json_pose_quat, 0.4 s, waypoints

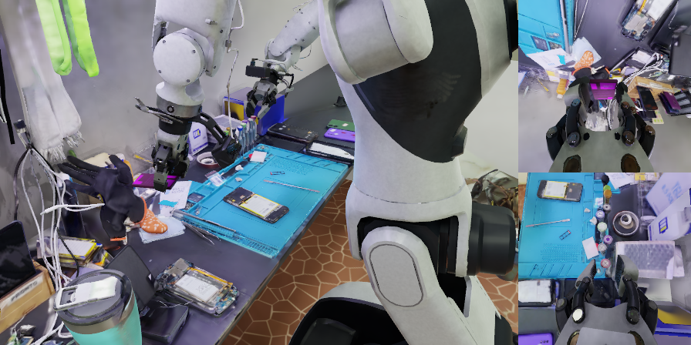R 444 -177 115, 0 76 -65, 100 0 0, 35. L 338 329 174, 24 10 -97, -35 93 0, 44. Camera -136 791 549, 44 -75 -49, -87 -50 0
{"right": {"position": [0.444, -0.177, 0.115], "rotation": [0.297, -0.642, -0.641, -0.298], "gripper": 0.035}, "left": {"position": [0.338, 0.329, 0.174], "rotation": [0.127, -0.179, 0.975, 0.025], "gripper": 0.044}}

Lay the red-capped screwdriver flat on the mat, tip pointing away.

{"right": {"position": [0.443, -0.177, 0.115], "rotation": [0.297, -0.642, -0.640, -0.299], "gripper": 0.000}, "left": {"position": [0.338, 0.329, 0.175], "rotation": [0.127, -0.178, 0.975, 0.026], "gripper": 0.033}}
